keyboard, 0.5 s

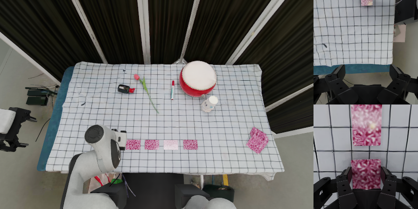R -217 841 90, 0 100 0, -1 0 -100, 53. L -483 555 101, 1 100 -1, -4 -1 -100, 85. Camera 877, 1 93 37, 100 -2 0

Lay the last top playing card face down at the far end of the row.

R> a6 f12 x8
